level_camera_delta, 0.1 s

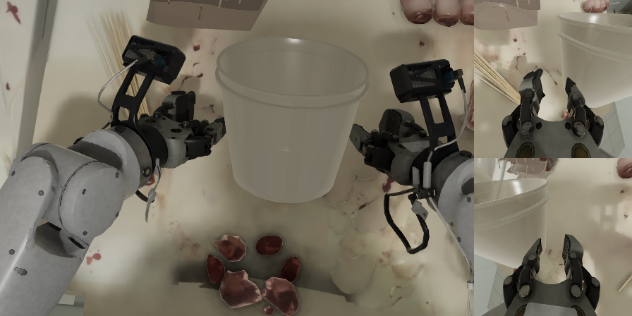R 167 891 256, -47 66 59, 88 39 26, 42. L -37 894 271, 55 66 51, 83 -40 -39, 41. Camera 995, 0 97 24, 100 0 0

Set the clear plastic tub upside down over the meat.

R487496498482497504504 L511495495482502498503
